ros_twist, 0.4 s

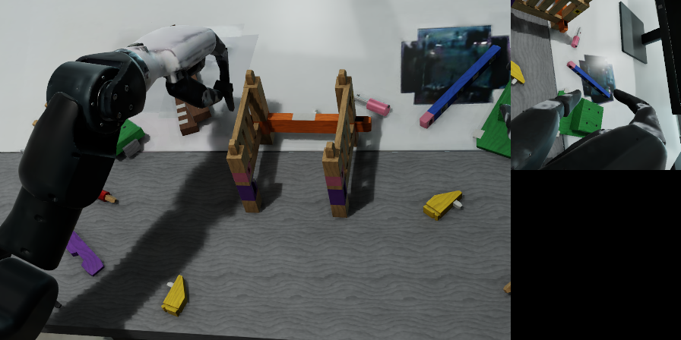R 484 -252 183, 69 47 -55, 68 -14 72, 34, tips 2 86 173, 5 143 186, -7 91 119, -28 92 121, -46 95 119. L 554 75 118, 10 -34 -94, 96 -21 18, 11, tips 14 109 162, 16 146 169, 22 103 108, 41 105 108, 58 110 105. Camera -27 -184 720, 58 25 -77, 16 -97 -19

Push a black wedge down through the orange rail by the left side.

right_twist: {linear: {x: 0.000, y: 0.000, z: 0.000}, angular: {x: 0.00, y: 0.00, z: 0.00}}
right_gripper: {position: 0.040}
right_thumb: {thumb_x: 0.000, thumb_y: 0.000, thumb_z: 0.000}
right_index: {index_x: 0.000, index_y: 0.000, index_z: 0.000}
right_middle: {middle_x: 0.000, middle_y: 0.000, middle_z: 0.000}
right_ring: {ring_x: 0.000, ring_y: 0.000, ring_z: 0.000}
right_little: {little_x: 0.000, little_y: 0.000, little_z: 0.000}
left_twist: {linear: {x: 0.022, y: -0.007, z: -0.012}, angular: {x: -0.18, y: 0.21, z: 0.22}}
left_gripper: {position: 0.000}
left_thumb: {thumb_x: 0.000, thumb_y: 0.000, thumb_z: 0.000}
left_index: {index_x: 0.000, index_y: 0.000, index_z: 0.000}
left_middle: {middle_x: 0.000, middle_y: 0.000, middle_z: 0.000}
left_ring: {ring_x: 0.000, ring_y: 0.000, ring_z: 0.000}
left_little: {little_x: 0.000, little_y: 0.000, little_z: 0.000}
